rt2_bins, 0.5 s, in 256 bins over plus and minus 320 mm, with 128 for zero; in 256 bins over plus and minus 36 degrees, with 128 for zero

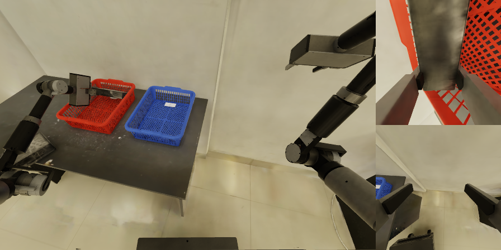R 657 -392 1084, 66 -12 -74, -18 -98 0, 82. L 909 515 802, 77 -17 -62, -60 16 -78, 31. Base. Camera 145 1 1369, 67 0 -75, -1 -100 0

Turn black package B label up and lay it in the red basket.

0 128 128 128 128 128 128 0 128 128 121 128 128 128 255 128 128 128
